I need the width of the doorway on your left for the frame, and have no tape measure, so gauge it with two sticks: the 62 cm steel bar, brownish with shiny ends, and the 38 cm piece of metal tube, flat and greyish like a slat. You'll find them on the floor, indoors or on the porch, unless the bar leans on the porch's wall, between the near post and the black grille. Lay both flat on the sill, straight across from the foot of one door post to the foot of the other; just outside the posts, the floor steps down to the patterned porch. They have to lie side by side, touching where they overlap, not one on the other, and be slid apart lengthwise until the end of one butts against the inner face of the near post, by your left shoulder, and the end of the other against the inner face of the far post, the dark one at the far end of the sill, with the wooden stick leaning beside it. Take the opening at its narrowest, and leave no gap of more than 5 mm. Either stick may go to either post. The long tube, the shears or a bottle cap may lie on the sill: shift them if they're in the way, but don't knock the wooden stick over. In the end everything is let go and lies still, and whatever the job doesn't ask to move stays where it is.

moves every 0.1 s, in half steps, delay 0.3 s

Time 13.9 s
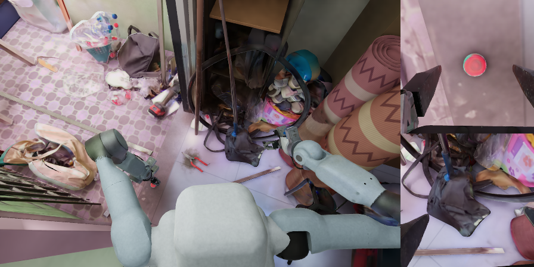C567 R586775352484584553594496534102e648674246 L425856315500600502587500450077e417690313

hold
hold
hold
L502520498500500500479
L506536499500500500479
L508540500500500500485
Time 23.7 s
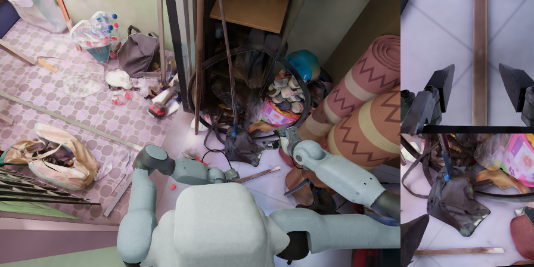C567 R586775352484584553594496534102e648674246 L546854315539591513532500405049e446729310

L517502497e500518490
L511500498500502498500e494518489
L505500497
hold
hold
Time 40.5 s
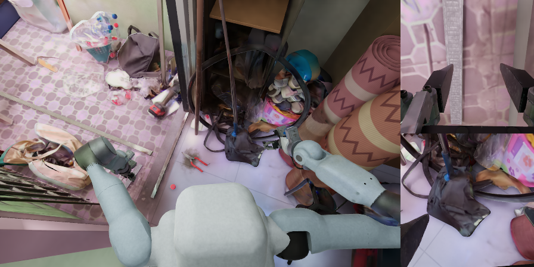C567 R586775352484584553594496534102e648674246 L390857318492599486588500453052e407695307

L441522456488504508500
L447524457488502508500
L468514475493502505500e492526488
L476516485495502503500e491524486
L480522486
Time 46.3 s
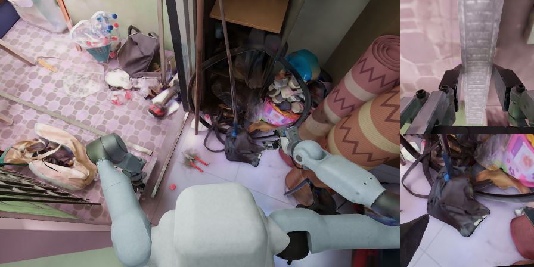C567 R586775352484584553594496534102e648674246 L407857297488594467593499464031e416696312

L528514481
L511516486e517516505
L504520489e518520503
L496520489
L494518491
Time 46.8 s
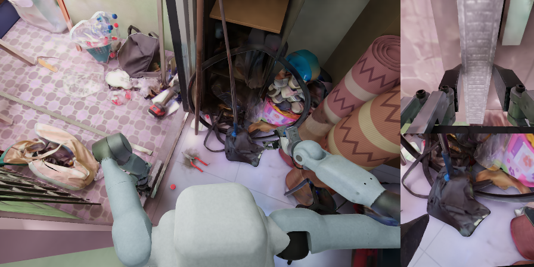C567 R586775352484584553594496534102e648674246 L414860293488594467594500466031e419699313

L497516495
L501514496
L503514496
L501514496
L500508498
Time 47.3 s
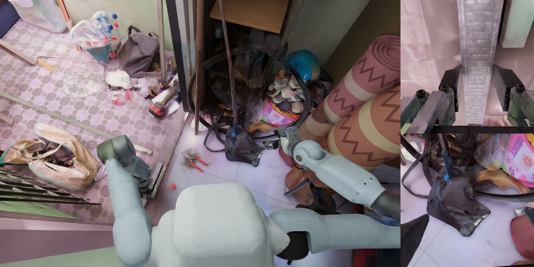C567 R586775352484584553594496534102e648674246 L413865290488594467594500466031e421703313

hold
hold
hold
hold
hold
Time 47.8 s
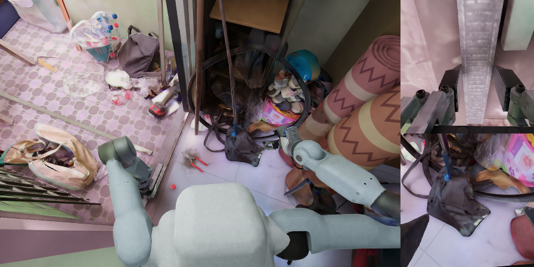C567 R586775352484584553594496534102e648674246 L413867290488594467594500466031e421705313

hold
L503502496
L504502491
L503502486498498502490
L503500482
L502500488
L502500490
L500500492
L500500490
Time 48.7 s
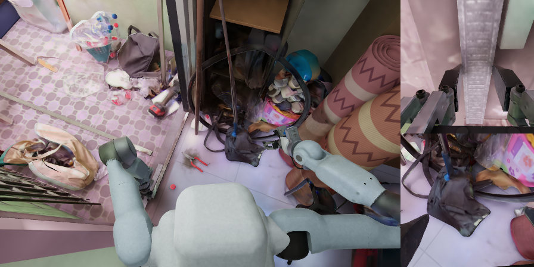C567 R586775352484584553594496534102e648674246 L414867288488594467594500467031e422706313

L498500491
L496500491
L496500491
L496500489
L496500489
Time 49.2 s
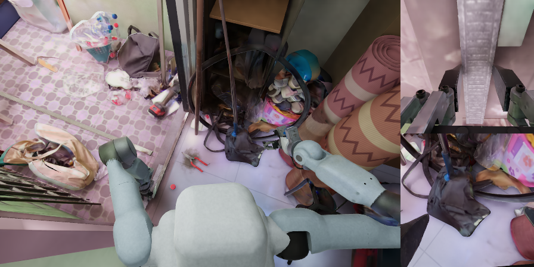C567 R586775352484584553594496534102e648674246 L415867287488594467594500467031e422706313

L494500489
L494498489
L492498488
L494500489
L494500491
L494500491
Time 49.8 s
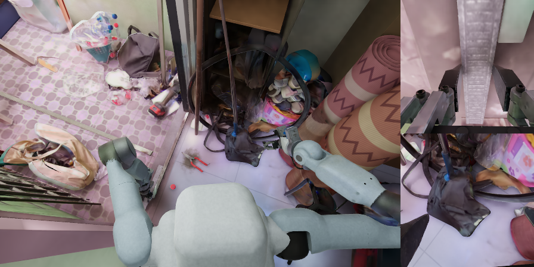C567 R586775352484584553594496534102e648674246 L415867286488594467594500467031e421706312

L494498491
L492498488
L492498488
L492498486
L491498486
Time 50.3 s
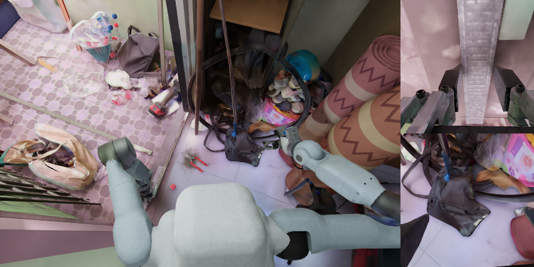C567 R586775352484584553594496534102e648674246 L414867286488594467594500467031e421706312

L500500500500500500490
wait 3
L498500498500500500516
L498500498500500500516
L498500498500500500514
hold
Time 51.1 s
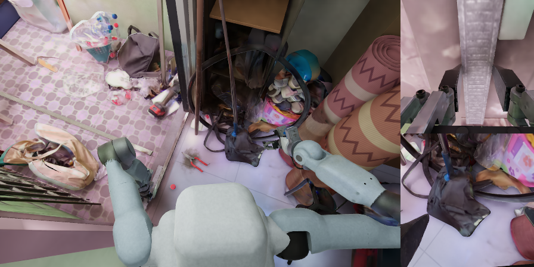C567 R586775352484584553594496534102e648674246 L414867286489594467594500467032e421706312

hold
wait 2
L504468511
L508434524
L510418534
L510418531
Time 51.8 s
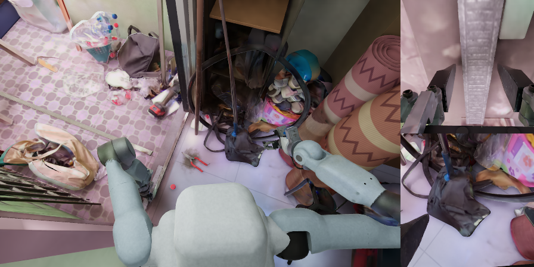C567 R586775352484584553594496534102e648674246 L414866285489594467594500467046e420704312

L511418527
L510418531
L508418530
L508418530
L505450517
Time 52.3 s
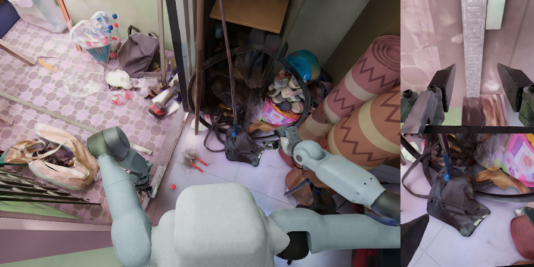C567 R586775352484584553594496534102e648674246 L417847293489594467594500467046e420687314

L503482507
L501498496
hold
hold
hold
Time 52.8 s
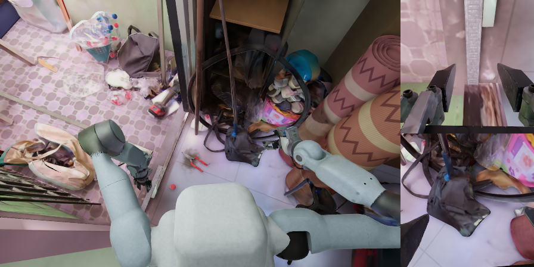C567 R586775352484584553594496534102e648674246 L419835297489594468594500467046e420674314

hold
hold
hold
hold
hold
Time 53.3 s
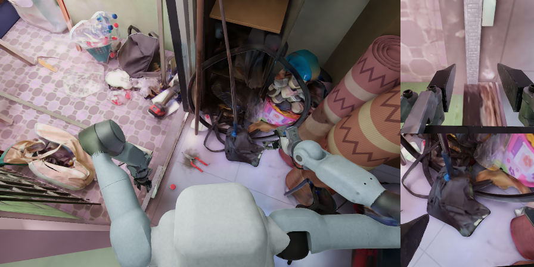C567 R586775352484584553594496534102e648674246 L419835297489594467594500467046e420674314

hold
hold
hold
hold
hold
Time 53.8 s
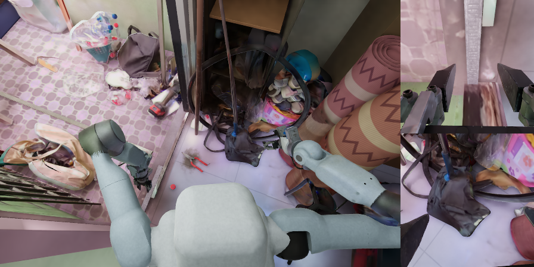C567 R586775352484584553594496534102e648674246 L419835297489594467594500467046e420674314

hold
hold
hold
hold
hold
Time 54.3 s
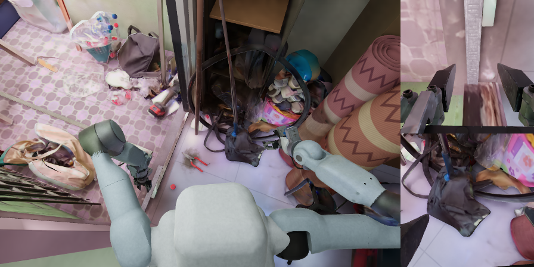C567 R586775352484584553594496534102e648674246 L419835297489594467594500467046e420674314

done
